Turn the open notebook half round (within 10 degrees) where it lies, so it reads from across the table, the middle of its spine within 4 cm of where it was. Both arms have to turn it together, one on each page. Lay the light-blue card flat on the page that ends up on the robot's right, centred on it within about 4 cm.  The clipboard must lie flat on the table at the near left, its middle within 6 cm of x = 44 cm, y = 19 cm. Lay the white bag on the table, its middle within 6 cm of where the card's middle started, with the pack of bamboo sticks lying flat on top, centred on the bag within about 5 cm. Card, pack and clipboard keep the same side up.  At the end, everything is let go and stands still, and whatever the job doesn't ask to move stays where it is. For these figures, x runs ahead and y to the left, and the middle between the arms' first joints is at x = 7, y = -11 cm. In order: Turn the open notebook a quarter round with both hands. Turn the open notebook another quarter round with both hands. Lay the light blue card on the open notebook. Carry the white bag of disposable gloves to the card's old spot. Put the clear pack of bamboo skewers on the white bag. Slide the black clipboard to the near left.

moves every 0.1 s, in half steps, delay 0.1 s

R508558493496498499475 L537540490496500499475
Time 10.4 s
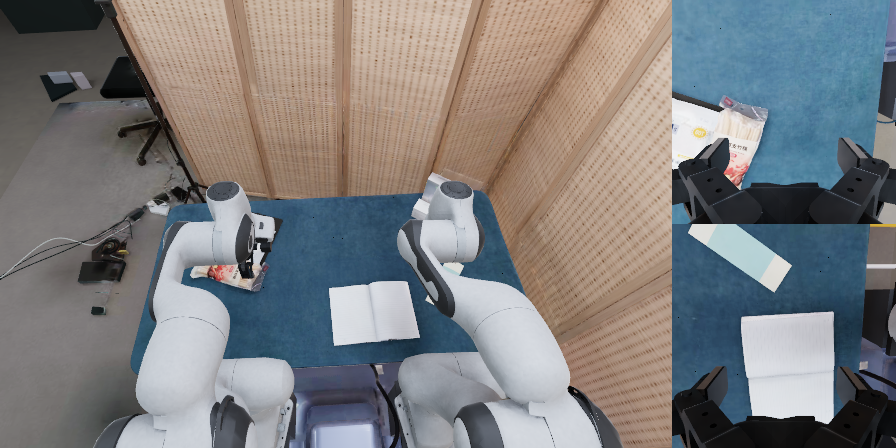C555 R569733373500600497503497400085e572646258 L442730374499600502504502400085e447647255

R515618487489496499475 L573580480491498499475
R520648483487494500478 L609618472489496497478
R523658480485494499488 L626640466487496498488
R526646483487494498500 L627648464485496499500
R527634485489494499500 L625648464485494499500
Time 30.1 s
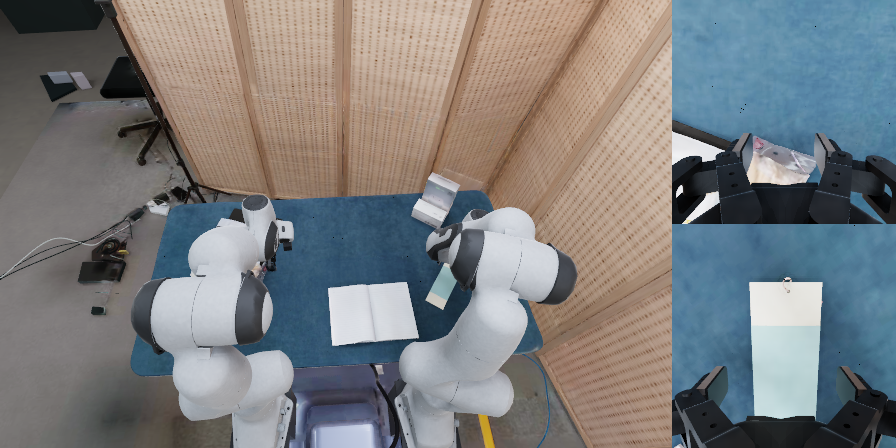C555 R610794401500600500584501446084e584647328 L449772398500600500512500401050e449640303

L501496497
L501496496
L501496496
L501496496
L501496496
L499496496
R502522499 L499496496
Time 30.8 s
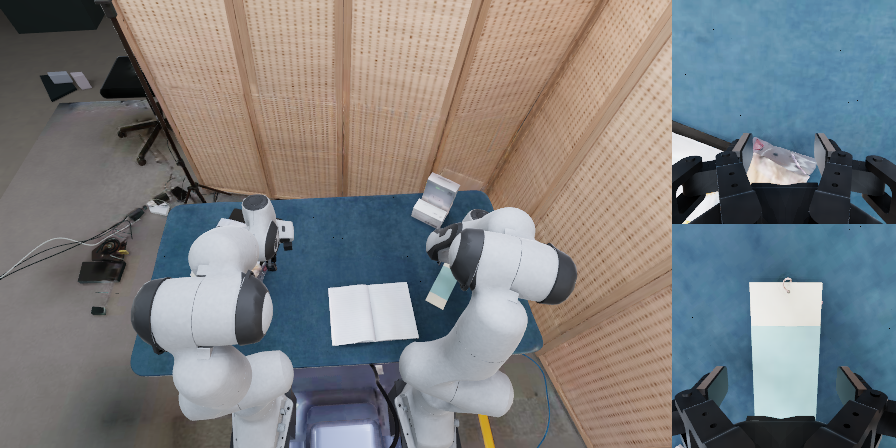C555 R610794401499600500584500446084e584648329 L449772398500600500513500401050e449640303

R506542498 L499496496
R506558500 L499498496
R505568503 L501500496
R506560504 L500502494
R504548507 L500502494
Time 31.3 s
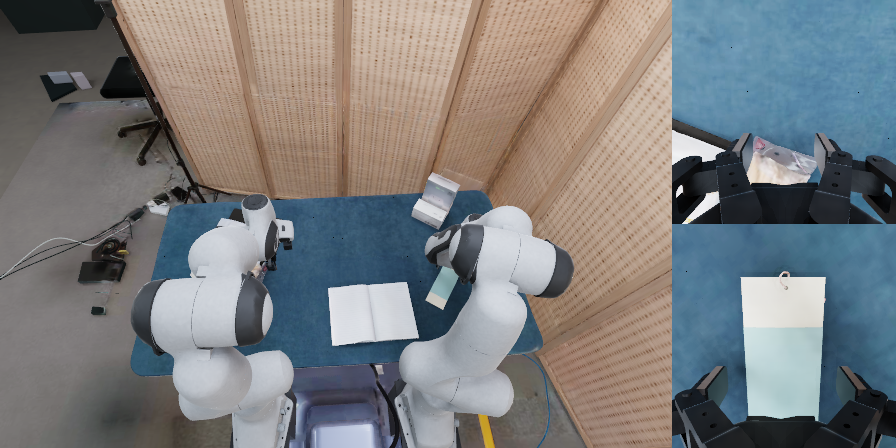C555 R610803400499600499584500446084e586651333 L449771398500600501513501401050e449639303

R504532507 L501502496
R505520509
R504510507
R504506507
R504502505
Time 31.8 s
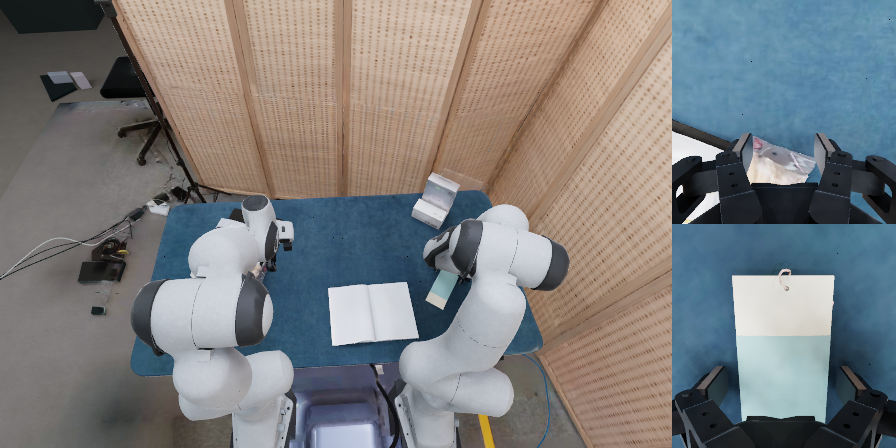C555 R610807401499600498584500446084e588654337 L449771398500600500513500401050e449639303

R504502505
R504502505
R504502505
R503502503
hold
hold
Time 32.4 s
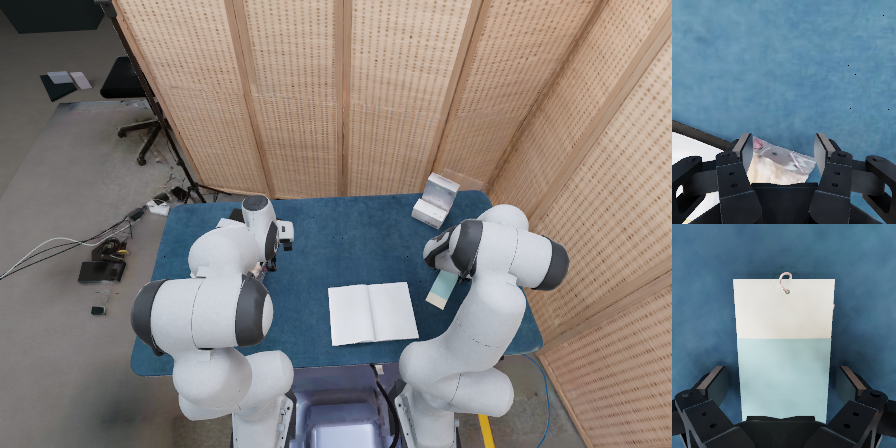C555 R610807401499600499584500446084e588654338 L449771398500600500513500401050e449639303

hold
hold
hold
hold
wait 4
R501502497498500501460
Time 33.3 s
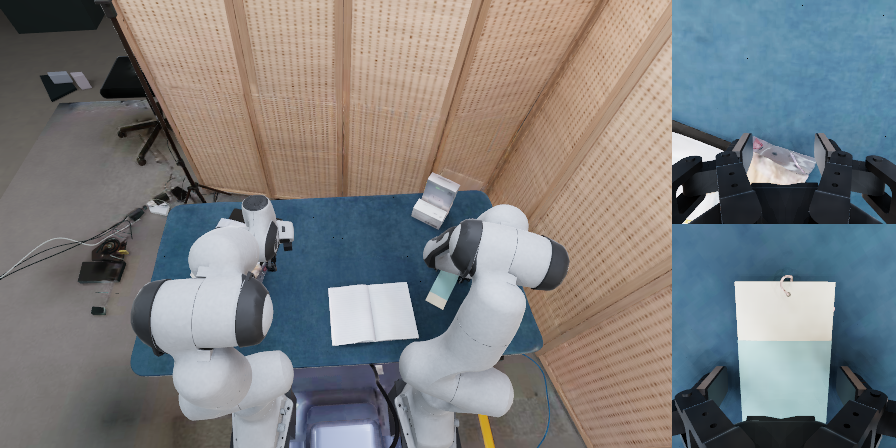C555 R610807402500600500584500446084e588654337 L449771398500600500513500401050e449639303

R501504497498500501460
R500500500500500500460
R500500500500500500460
R497492497498500501460
R497494497498500501460
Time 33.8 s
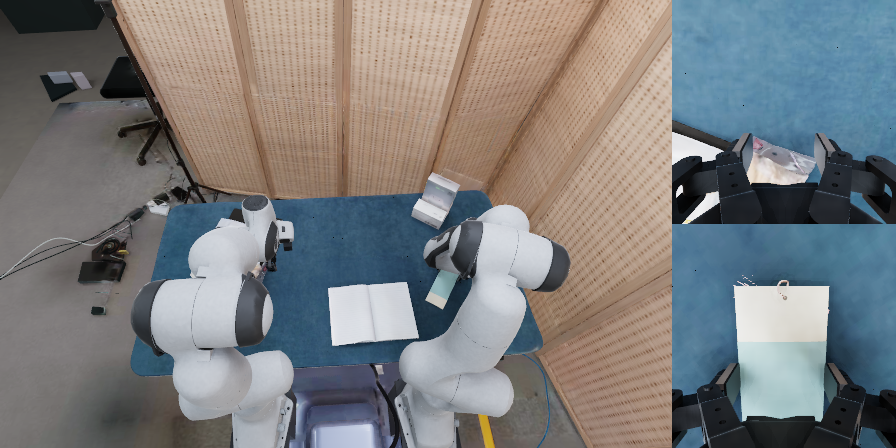C555 R611805402500600501585500447064e587652336 L449771398500600500513500401050e449639303

R497492497498500501460e497496492
R497492497
R492458494
R489424493
R451414474498486501490
R413410453496476501490
R371430429494464502490
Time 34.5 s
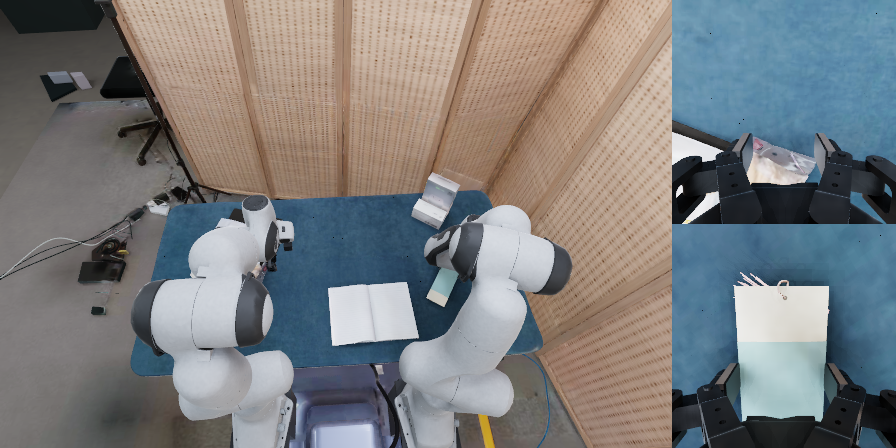C555 R608799403501600502587500450064e584650332 L449771398500600500512500401050e449639303

R348450412494456502490
R342464401494452502490
R346472400496450501490
R354474403498452501490
R357474407500452500490
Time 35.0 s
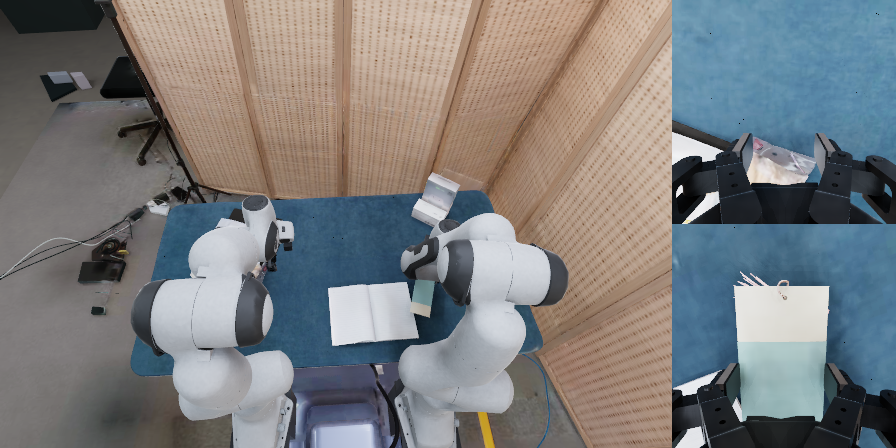C555 R580795390499600499597500477064e575644321 L449771398500600500512500401050e449639303

R360476410500452500490
R361476412500452500490
R388498424500462500490
R416518438502470499490
R458528457500482500490
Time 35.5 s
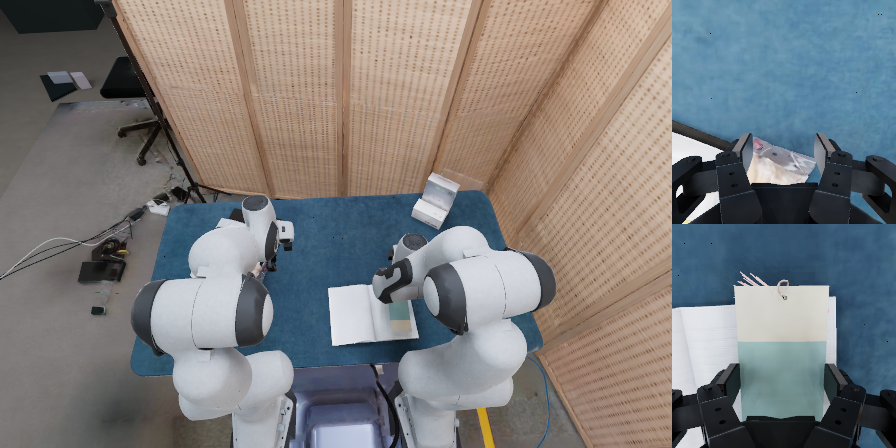C555 R554796378499600499600501505064e568641315 L449771398500600500512500401050e449639303

R486534471500492500490
R499526484497498499515
R503516491497502499515
R506506494497502499515
R505500496497502499510
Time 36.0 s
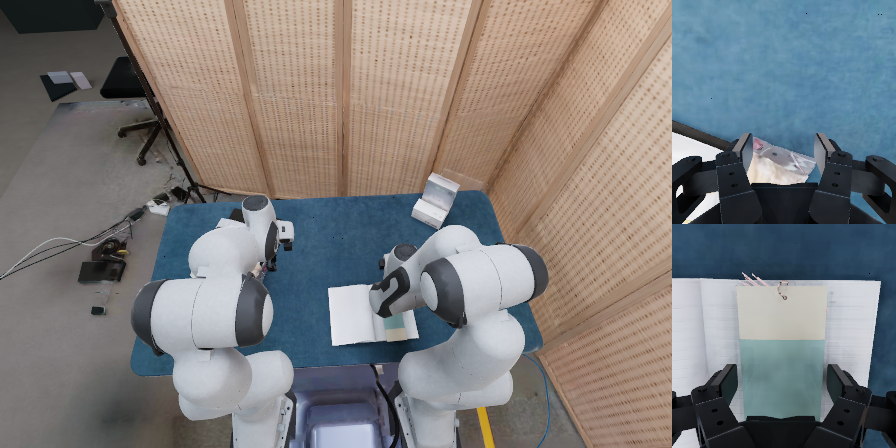C555 R552800374499600500600501509079e567642318 L449771398500600500512500401050e449639303

R506498498
R506498498
R506498498
R506498498
R506498498
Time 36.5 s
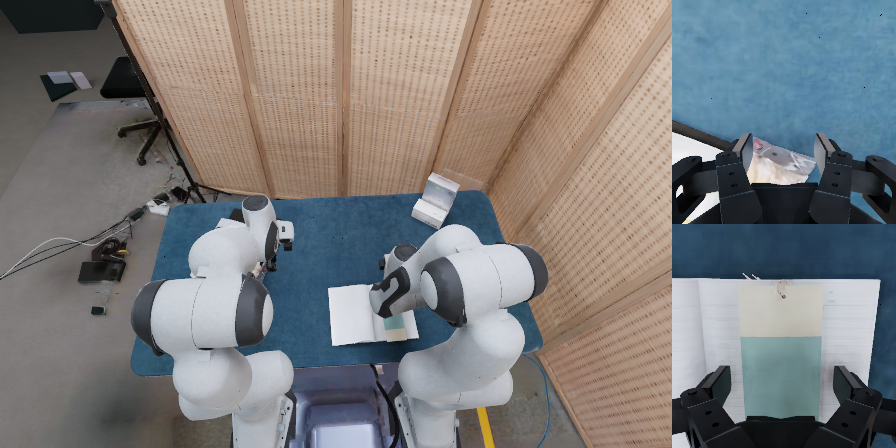C555 R552800374499600500600501508079e567643318 L449771398500600500512500401050e449639303

R503498497
R501498497
hold
hold
hold
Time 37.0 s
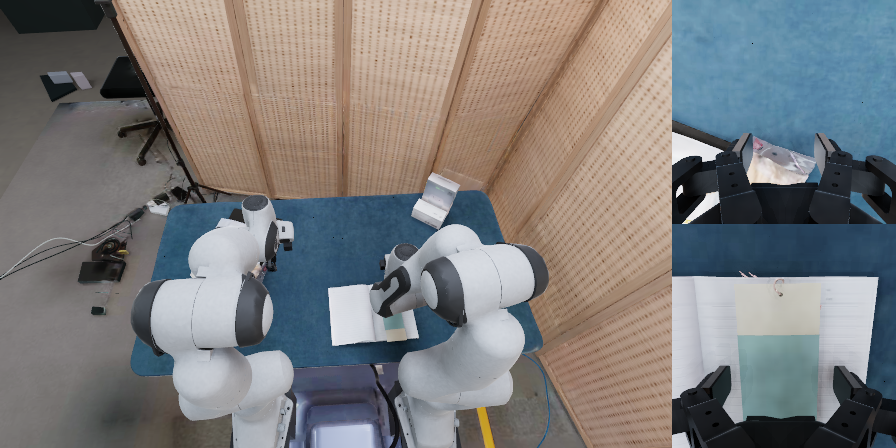C555 R552800374500600499600500508079e567642318 L449771398500600500513500401050e449639303

hold
hold
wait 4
R478460510503506501460 L455510530500506500500
R456426519503512501460 L410522560498514501500
R409422543503534501460 L379530580498518501500
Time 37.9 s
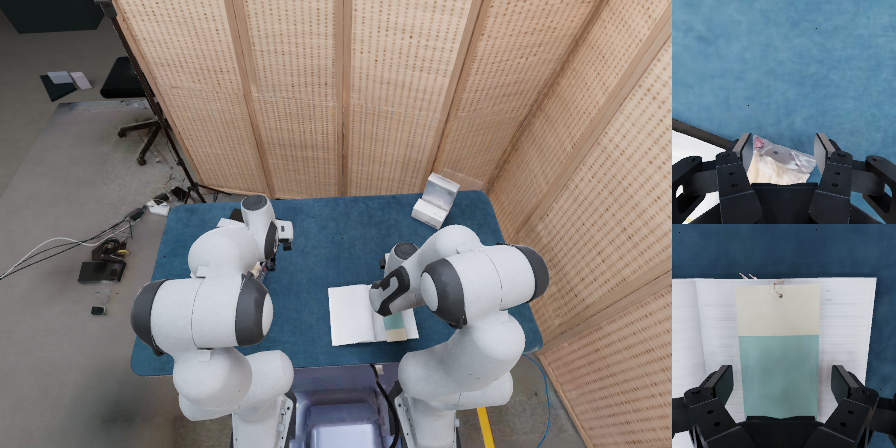C555 R551798375500600498600501504067e566642316 L446771400500600501510501401050e447640305

R373430562504552501469 L368542591498520501500
R345458571505570503479 L370550592496520499500
R329484574502580506489 L379554593496520499500
R327506577500584506500 L384552594496522501500
R372520558496562508500 L418542570496516501500
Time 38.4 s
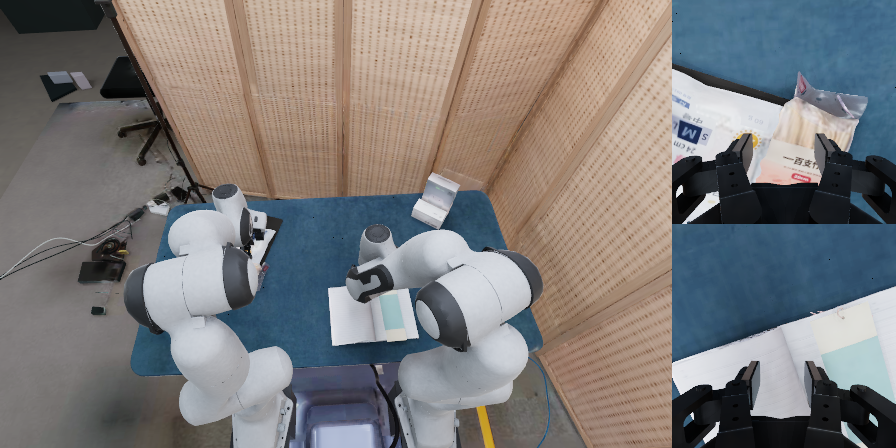C555 R526785387501600505593501464036e562642313 L422775414501600501500501400050e439644318

R369528561494564508500 L415542568496516501500
R360530568494572508500 L410540570497518503500
R337528580496582508500 L391542579497520503500
R321528588498586507500 L378544583497522503500
R315530591497588505500 L373550587495522504500
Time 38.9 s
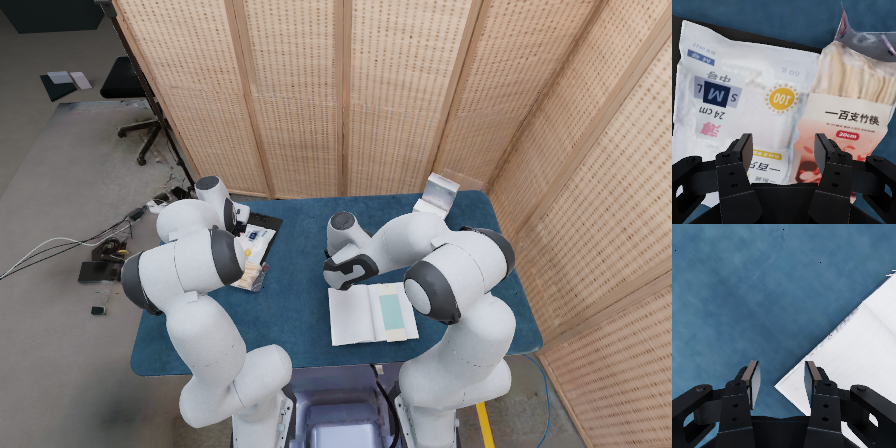C555 R501784399499600506567505426036e556648326 L406779426501600502491502400050e430651330

R318534593497590505500 L371552587495522504500
R319536594497590505500 L374554591495522504500
R319540596497590503500 L377554592497522503500
R320540598499590503500 L375554593497522503500
R318542599499588503500 L381558586495520504500
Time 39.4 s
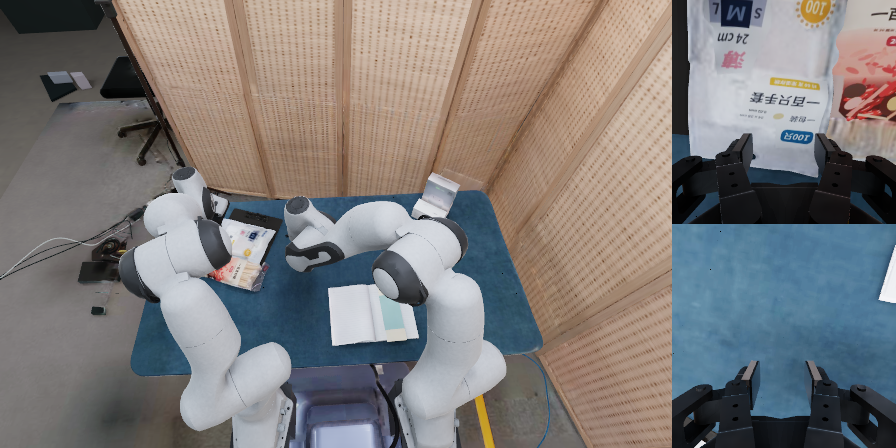C555 R469783414500600507515507401036e542660339 L384784440502600502479502402050e419663342

R314544598499588503500 L388564582495518504500
R345570579499570504500 L413576567495516504500
R377596562497552505500 L436584553496512506500
R423592541497530503500 L459570535496510506500
R456576525494516502500 L476550523496506506500
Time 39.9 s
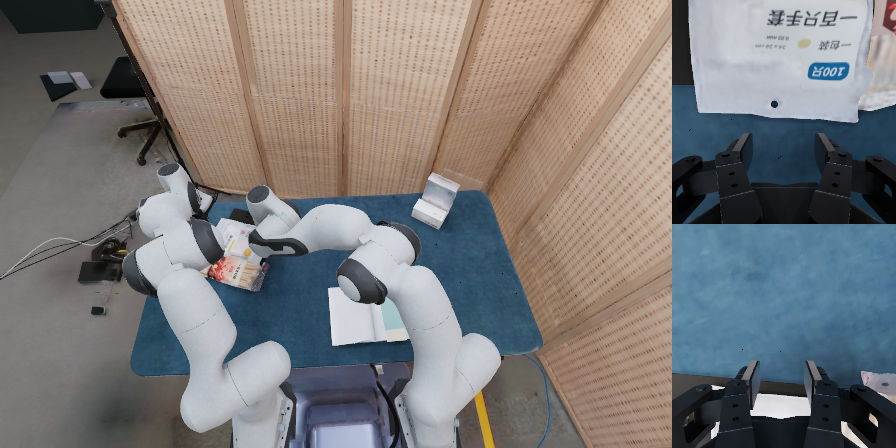C555 R446789426503600509473509404036e527677346 L371794450502600501473502404050e412676350

R473550515495508504500 L484530514496506506500
R479530507497504503500 L486516509496506506500
R482522502 L487512506496506506500
R482522497 L489512504496504506500
R486524496 L493516504497504505500
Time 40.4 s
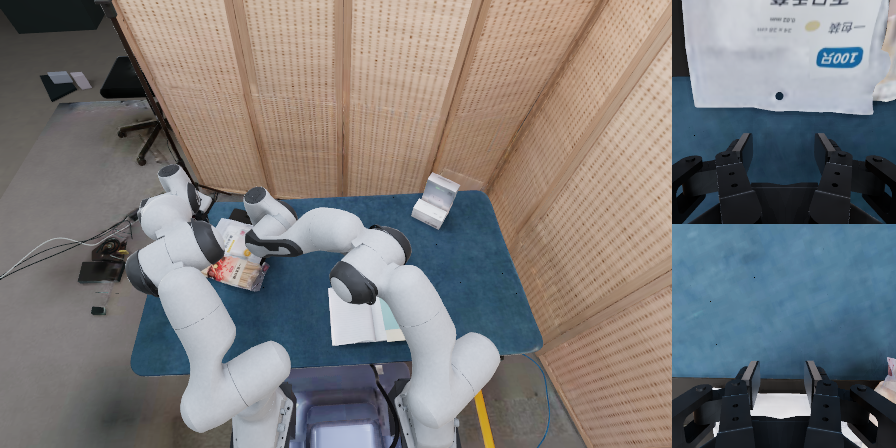C555 R444792428503600508469509405036e523684349 L369796451502600500471501404050e410681352

R491522497 L497514503
R496514499 L498510501
R499504503 L498504501
R499498504
R501494502 L498496501
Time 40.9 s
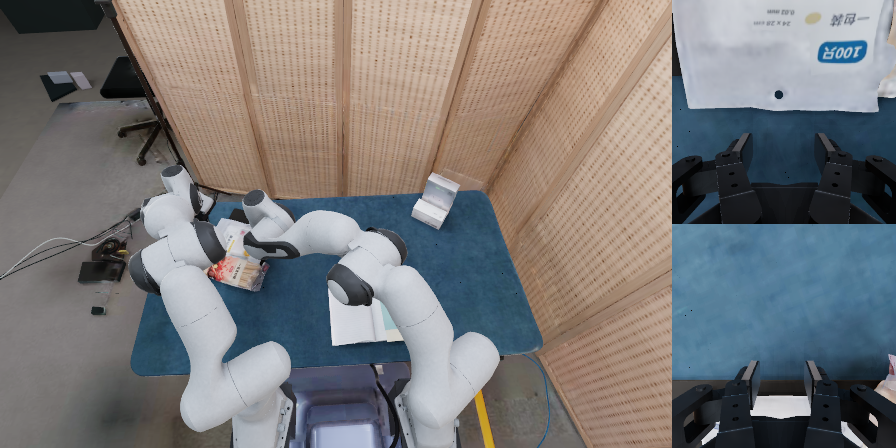C555 R442796428503600507469508405036e522687349 L369798451500600499470499405050e411682354

R502496499 L498496501
hold
hold
hold
hold
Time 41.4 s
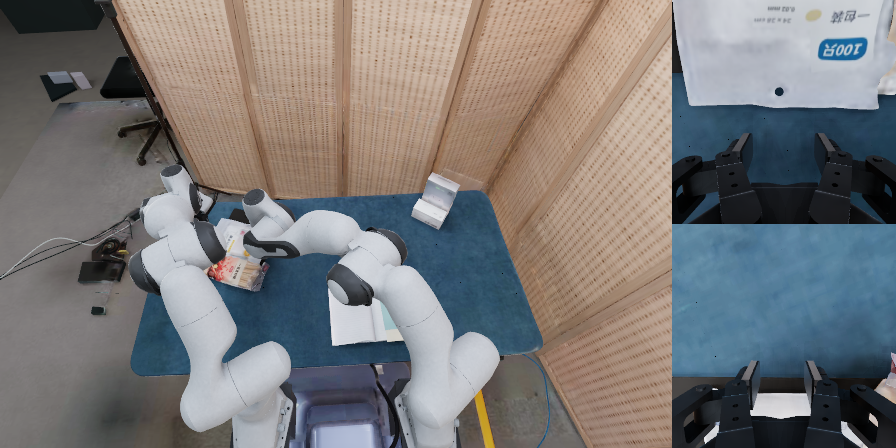C555 R442795428503600507470508405036e521687349 L368798451500600499470499405050e410683354

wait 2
R497518499 L497522499
R494538500 L492546501
R492546501 L494556500
R491550503 L496558501
R482538508 L503542501
R475522513 L509524503
R500500500500500500500 L500500500
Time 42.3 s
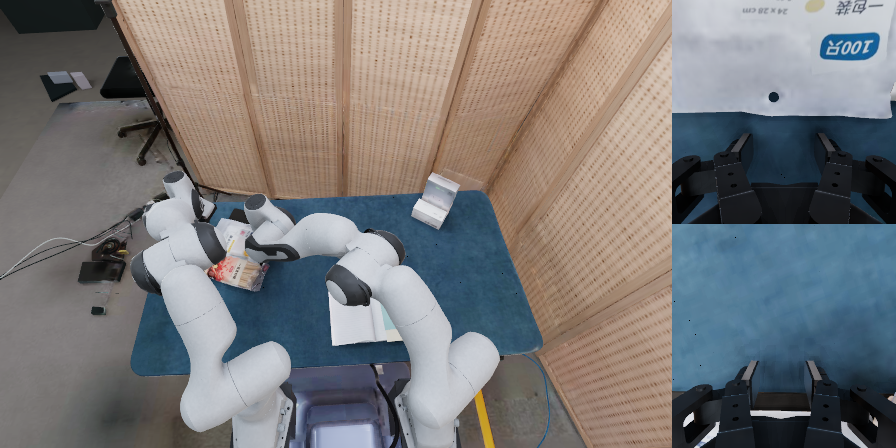C555 R442802427503600506470507405036e521690350 L368804451501600499470499405050e410686355

R500500500
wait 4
R499506504 L499508503
R495510510 L497514505
R489510510 L503514503
R480510511 L511514501
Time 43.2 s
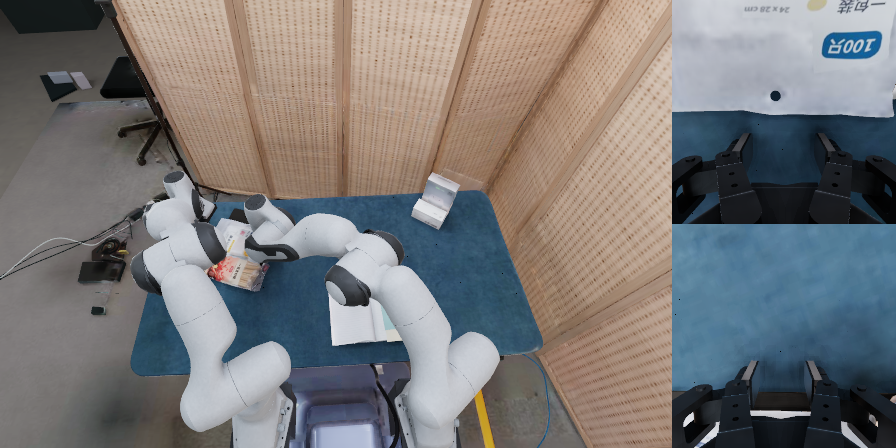C555 R442802427503600506470507405036e520691350 L368804451500600500470500405050e410685355

R469508515 L523512499
R460506518 L534510495
R452506520 L547510489
R449508523 L558510485
R454510522 L559510482
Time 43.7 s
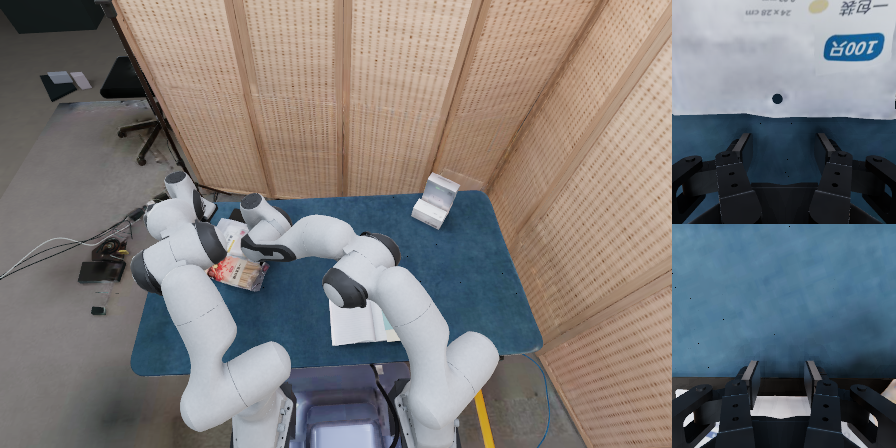C555 R437802428503600506470506405036e518695350 L370804451499600501468500405050e410685355

R463512521 L554510480
R476502529 L547502490497494497500
R481490538 L548492499496494495500
R487480544 L547480508494496496500
R491468547504500507500 L544468517494496496500
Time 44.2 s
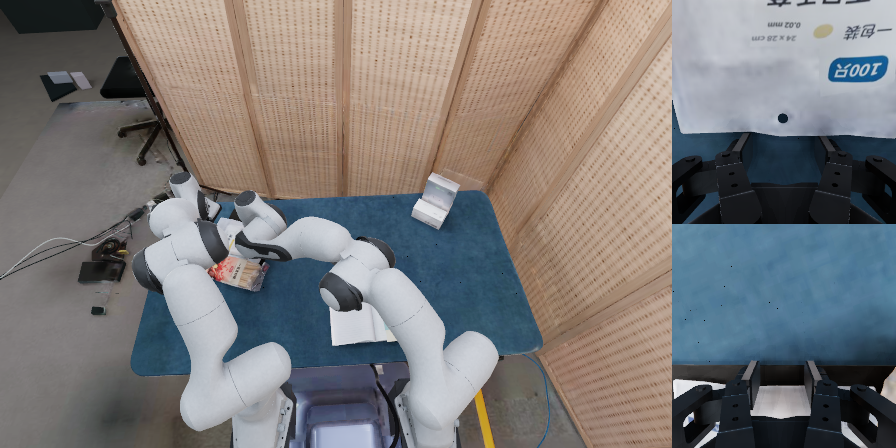C555 R437801431506600504471506405036e517700351 L373804452498600502469501405050e412683355

R487470538504500507500 L534470514494498496500
R488476527504500507500 L528476503492498494500
R485482518502502506500 L525486494492496494500
R485488511502502506500 L526492489491496492500
R484488510 L526494489492496494500
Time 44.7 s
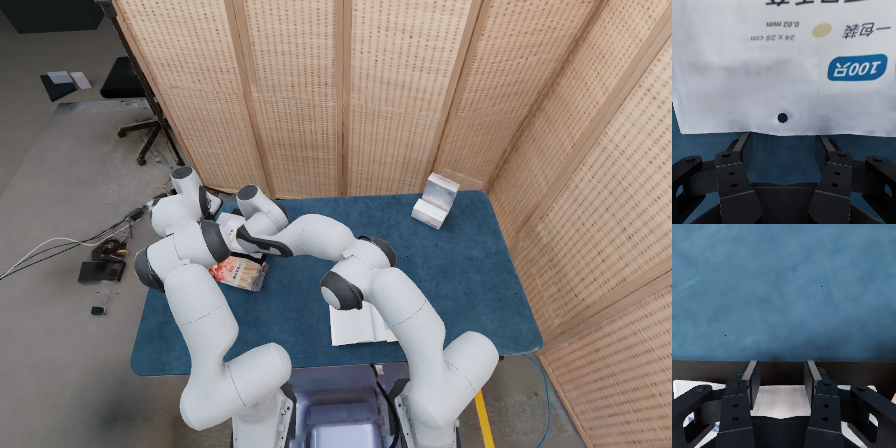C555 R438799434505600506471507405036e517700351 L373800456497600503469502405050e413683355

R484488510 L526494489492496494500
R484488510 L526494489492496494500
R484488510 L526494489492496494500
R484490510 L526496489494498494500
R484490508 L527498491494500494500
R485492507 L528500490494500494500
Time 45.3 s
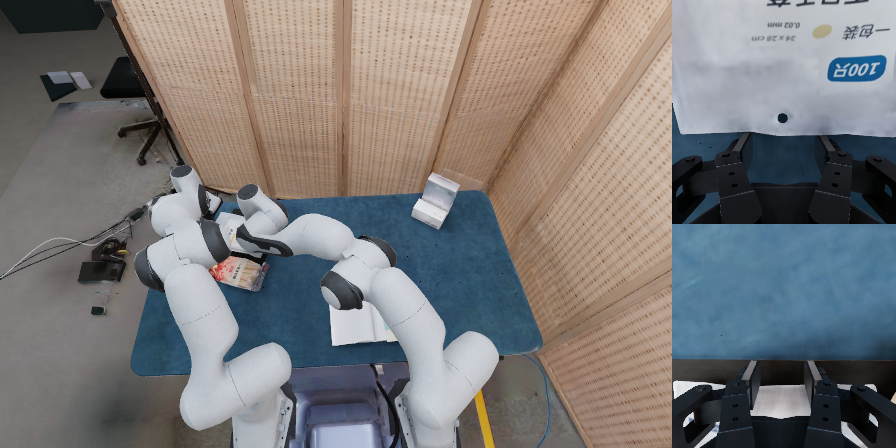C555 R437798435505600506470507405036e517700351 L373800455498600502470501405050e413683355

R485492507 L528500490494500494500
R485492507 L528502490496500493500
R485492507 L527502491496500495500
R485494505 L527502491496500495500
R485494505 L527502491496500495500
R485494505 L527502491496500495500
R485494505 L527502491496500495500
R485494505 L527502491496500495500
R477482508 L534490489496500495500
R470470510 L542478486496500495500
R487444506 L558454483496500493500
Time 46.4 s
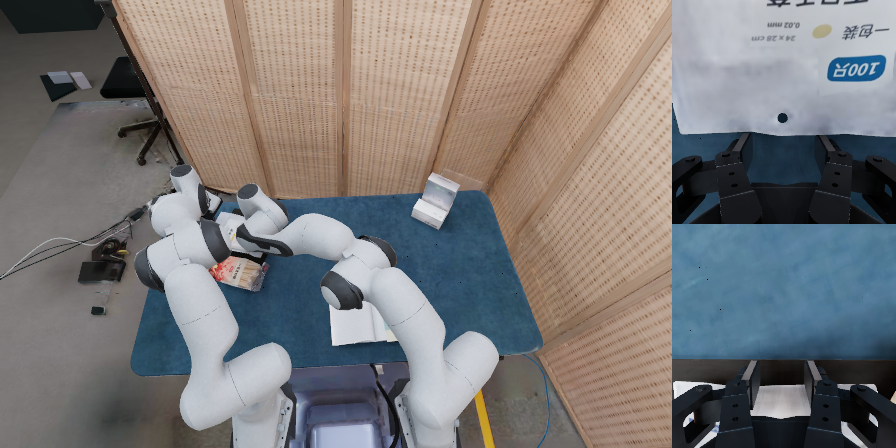C555 R438797435505600505470507405036e518699351 L373799456498600502470501405050e414682355

R502426499 L572434476494500494500
R545434483502504506500 L619442464494504494500
R587448464502508506500 L662458454493510492500
R628468447502512506500 L707480443493514492500
R650482433505514509500 L732496437493516492500
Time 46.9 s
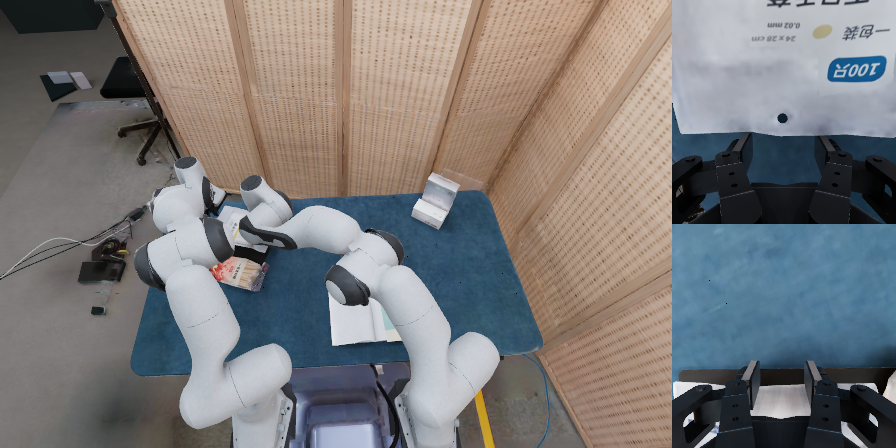C555 R449788434507600504468506406036e524686349 L385789456497600503468502405050e419674352

R660488423506516511500 L743502431494518494500
R660486417508518510500 L743504425494520494500
R655482416508518510500 L740502422494520496500
R650480418510518511500 L733498422494520496500
R645478422510518511500 L728498424495518497500
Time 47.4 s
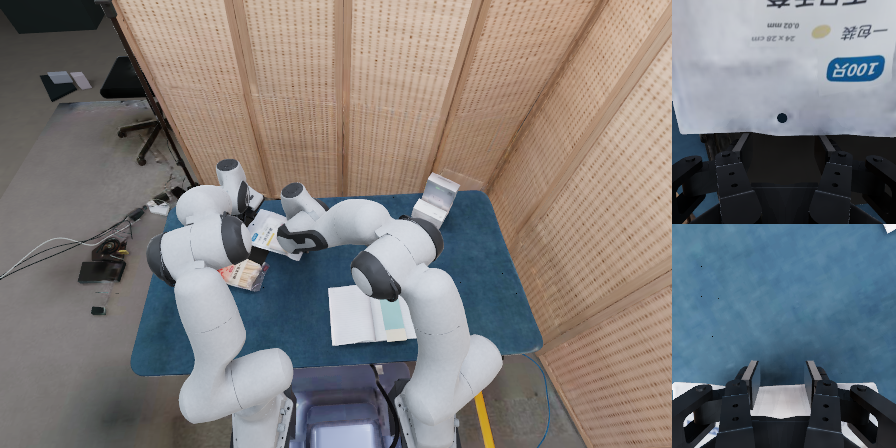C555 R484789422509600502458505409036e539664341 L423789451499600502458501409050e431666349

R642478427510516511500 L726496424495518497500
R642478431510516511500 L723498428497518497500
R639476437512514511500 L721500430497518497500
R638476441512514511500 L719500431497518497500
R637476444512514511500 L718502433499518496500
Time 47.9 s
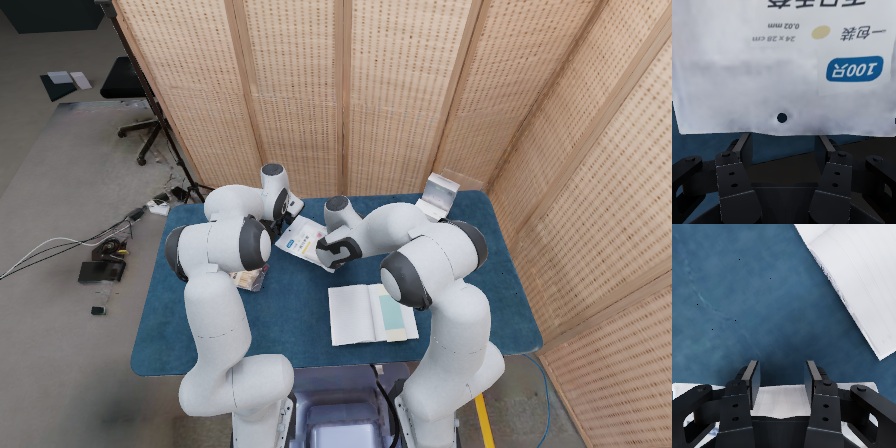C555 R517789409508600500448505415036e553650330 L460789444499600500449500414050e443661347

R637476448511514509500 L716502434499518498500
R635476450513514508500 L717502436499518498500
R636474452513514508500 L717502436499518498500
R637474456515512508500 L716504438497518497500
R637472461515512506500 L717506442497518497500
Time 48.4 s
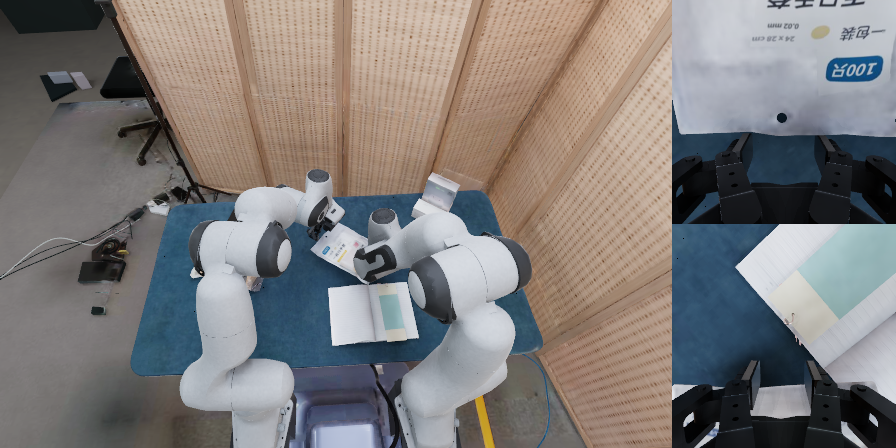C555 R549789396507600499439503421036e564643319 L496788436499600502441501419050e455661346

R638472464515512506500 L719508443495518497500
R638474466514512504500 L723514447495518497500
R641474468515512501500 L725516448493520498500
R642474469515512501500 L725520448492520496500
R642474471515512499500 L726520450492520496500
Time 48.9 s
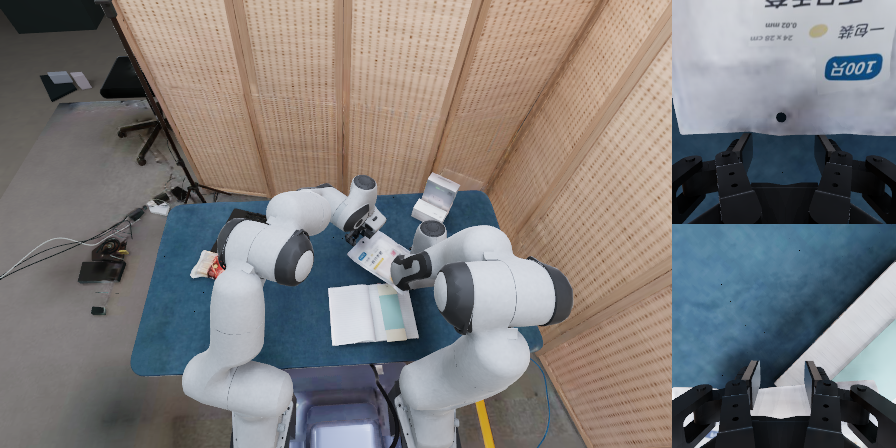C555 R581789384505600498430502428036e574640309 L531786429498600503433501426050e468665346

R643476473515512499500 L728522449492518496500
R644476475515512499500 L728522451492518496500
R644476477514512497500 L730524450492518496500
R645478479514510497500 L730526450492518496500
R626502487513508496500 L708550454492516496500
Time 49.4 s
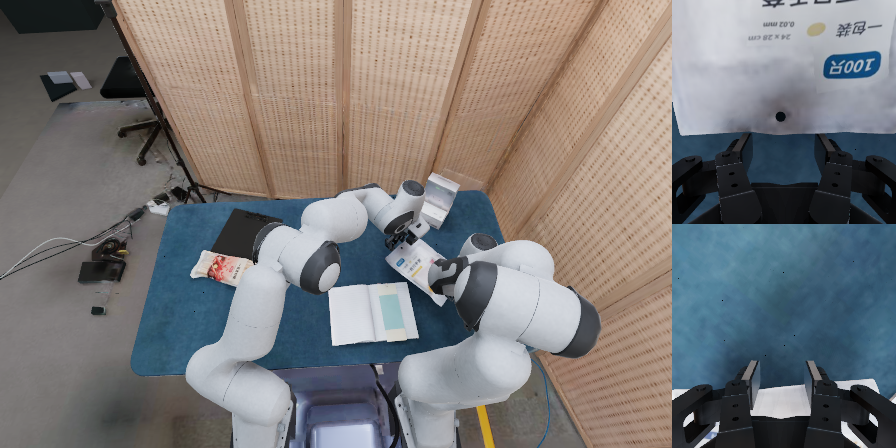C555 R612788372504600499423502436036e580640305 L567785423498600503425501434050e484678348

R609524497513506496500 L686576457492512496500
R566552514509502495500 L635600468492508496500
R533572529506498494500 L593614475492504494500
R506570538502494493500 L561604482492502494500
R491562543500492494500 L545584483494500494500
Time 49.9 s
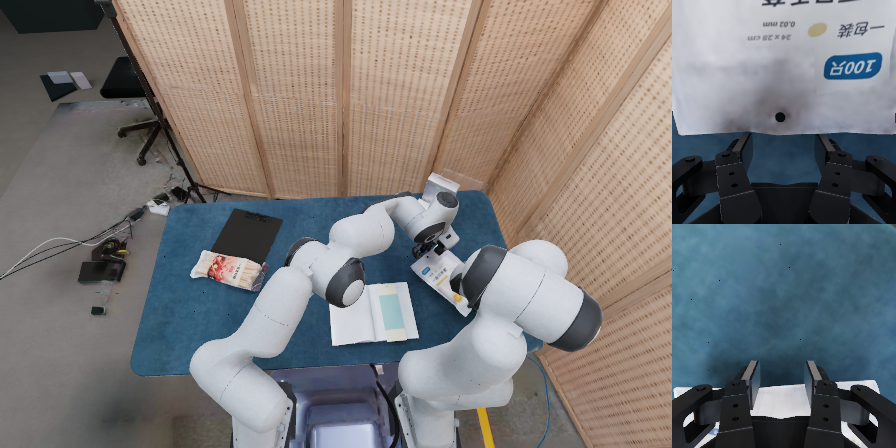C555 R629796366504600504420505441036e584642313 L586797419497600502422499438050e496694349

R487542542501492496500 L540556487496500493500
R487526538501494497500 L542536486497502492500
R499512522503496497500 L533520497497502492500
R510506505 L520512510499504492500
R518502490 L508508525500504494500
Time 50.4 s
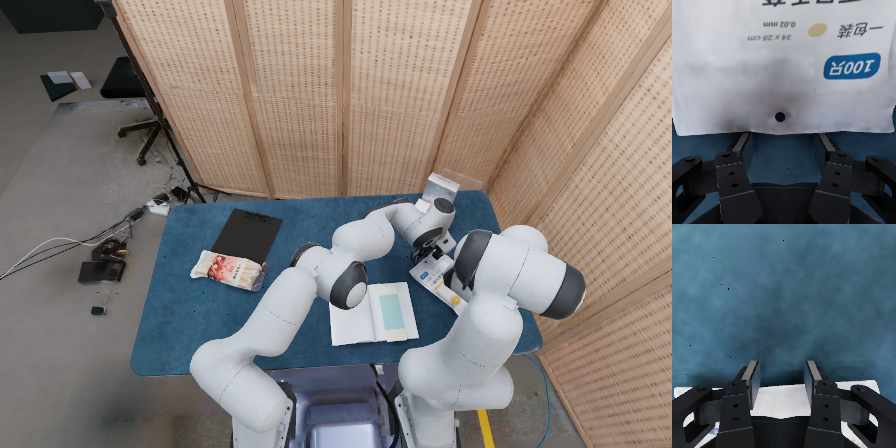C555 R630801367506600503421507440036e585645323 L586804420497600500423498437050e498701351

R525502473 L494508538498504494500
R518504473 L494508538498502494500
R509504478 L494510534498502494500
R496504489 L500510525498502494500
R490504495 L504510518498502494500
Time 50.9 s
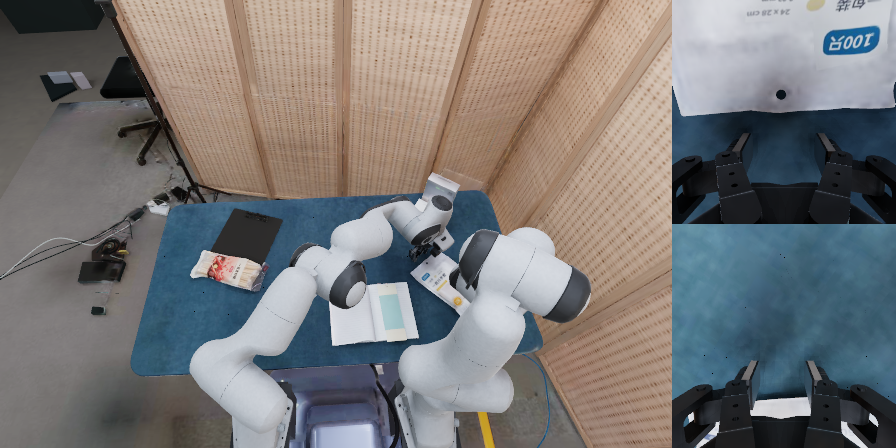C555 R634801365507600504421508440036e587646322 L584804423497600500422498437050e497702351

R486504496 L507510515498502494500
R488504496 L507508515498502494500
R491504492 L506508513
R493504492 L505506509
R497504491 L506504504
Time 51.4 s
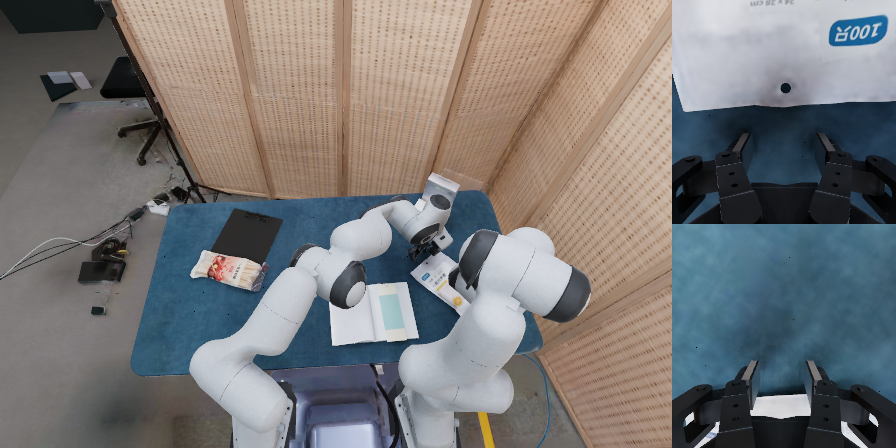C555 R633801365506600504421508439036e587646322 L584805424499600500421499438050e497704352

R498502494 L504500501
L504500499
hold
hold
hold
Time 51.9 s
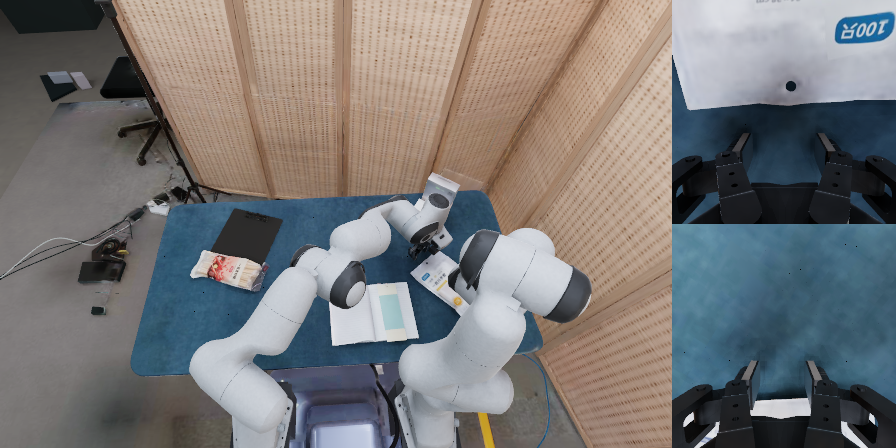C555 R633802364506600504421507439036e586645321 L585805425500600500421500438050e497704352

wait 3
R479460505501498502514 L483460499
R459420510501498502514 L468418498
R410414515499494504511 L418404496500496500500
R363418519503494508500e471460339 L370400489498492501500
R331440517503492509500 L323426481498488501500
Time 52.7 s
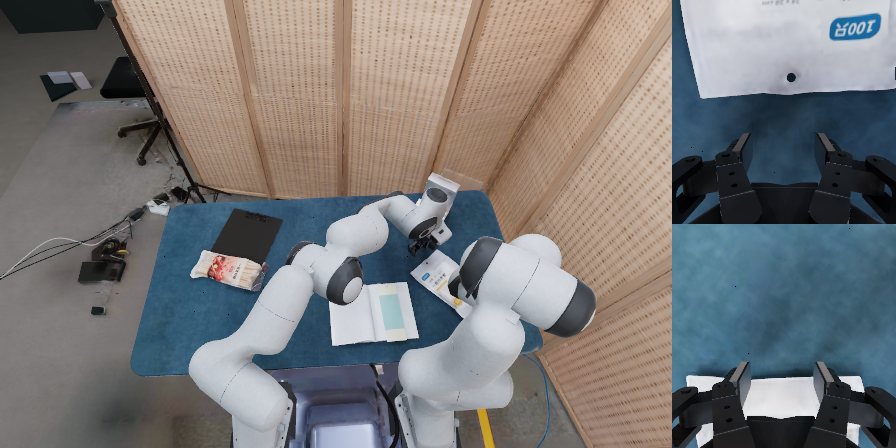C555 R626794367507600504425508435050e584642313 L581796427502600499423501437050e491696353

R319460514503490509500 L290456471498486501500
R319478514501488510500 L274478462498484501500
R324488515499486509500 L268490451498484501500
R328492515498486507500 L272490448497482499500
R331494517496488508500 L275486447499482498500
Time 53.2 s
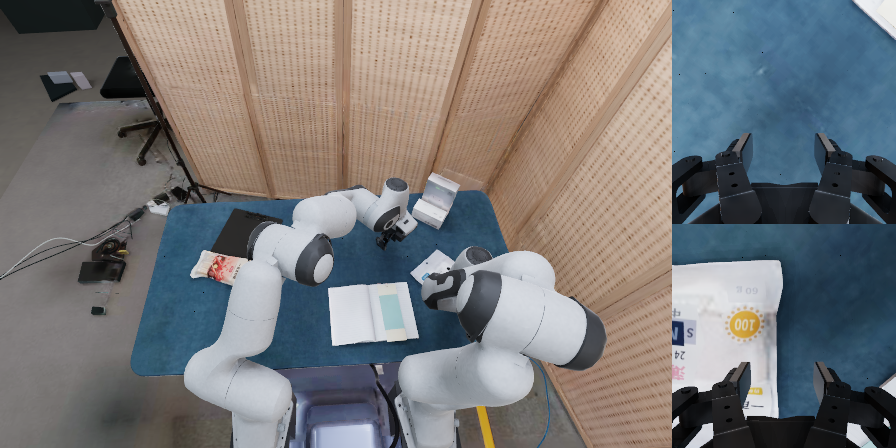C555 R593789372501600508431506427050e578639299 L546792428505600497429501429050e473675352

R331494519496488508500 L280482449499482498500
R331494519496488506500 L283480450500482500500
R334494520497488505500 L286480452500482500500
R335494524497488505500 L291482454501482497500
R335496530497488505500 L291484456501482497500
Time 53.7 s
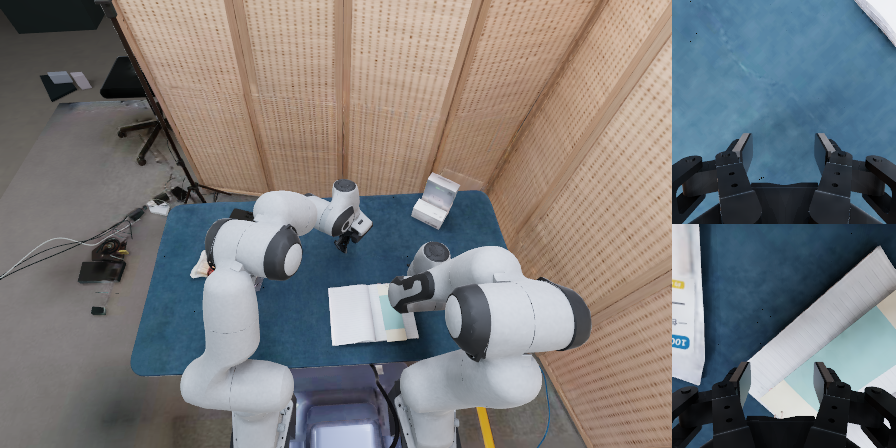C555 R561788376496600509440504420050e573639301 L509792426508600495438501422050e456662346

R334500532497488505500 L294484457501482497500
R334506534495488504500 L294484459501482497500
R332510535494488502500 L299486460502482499500
R333514537494486502500 L299486462502482499500
R331516538494486502500 L300488464500482500500
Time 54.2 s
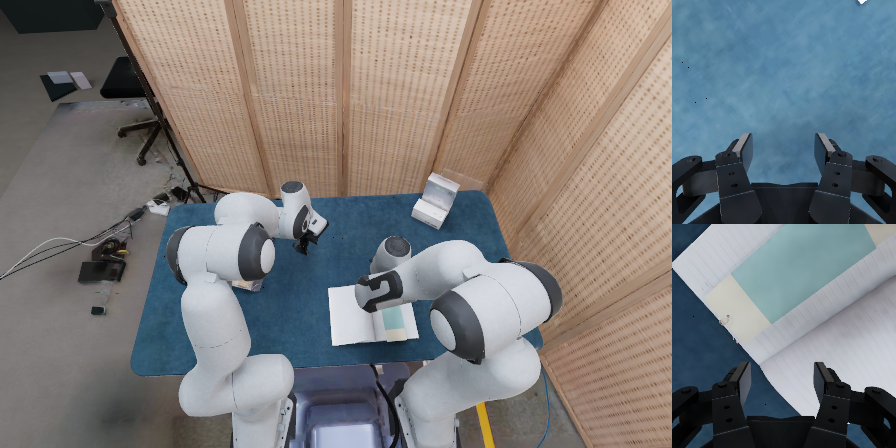C555 R530785381490599510449504414050e566640306 L472791423512599494446501416050e443655339

R331516536492488503500 L300488464500482500500
R329518536492488503500 L301488465500482500500
R329518536492488501500 L303488465497482499500
R327518539494488500500 L306488464497482499500
R327518539494488502500 L308488463496482499500
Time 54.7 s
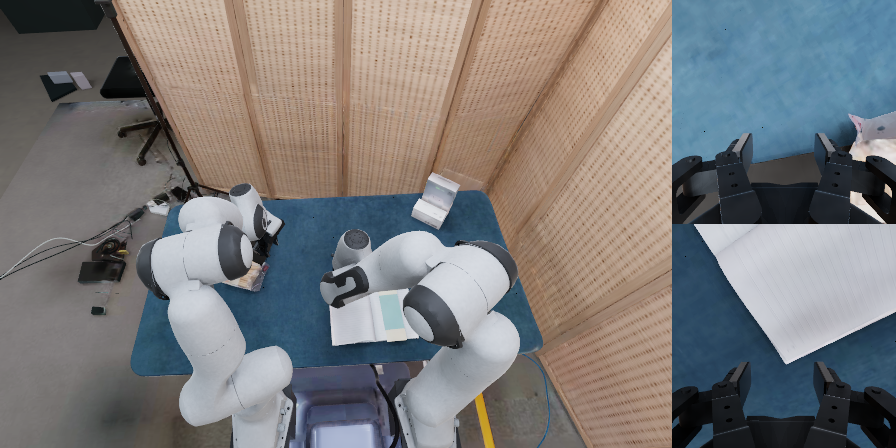C555 R499785386486599509458502409050e554644315 L434791422515599496456503410050e432653335

R327518539494488502500 L310486469495482497500
R328520541494486500500 L311486472495482497500
R328520541496486499500 L313490478494480496500
R327520543496486499500 L313498483494480496500
R327522543497486499500 L313504484494482494500
